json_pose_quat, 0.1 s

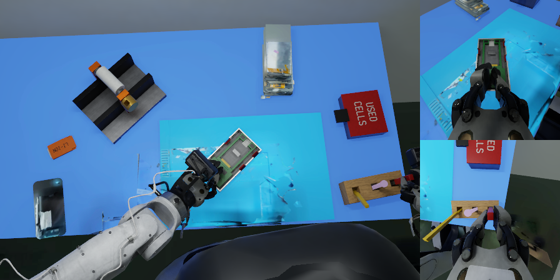R 244 -445 99, 56 1 -83, 1 -100 0, 11. L 362 -24 37, 50 -74 -45, -83 -56 0, 0. Camera 191 26 1005, 25 -5 -97, -19 -98 0
{"right": {"position": [0.244, -0.445, 0.099], "rotation": [0.002, -0.956, -0.003, -0.294], "gripper": 0.011}, "left": {"position": [0.362, -0.024, 0.037], "rotation": [0.247, 0.751, -0.398, 0.465], "gripper": 0.000}}

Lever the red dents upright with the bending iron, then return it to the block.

{"right": {"position": [0.244, -0.446, 0.108], "rotation": [0.001, -0.956, -0.002, -0.293], "gripper": 0.000}, "left": {"position": [0.358, -0.022, 0.029], "rotation": [0.244, 0.757, -0.399, 0.456]}}
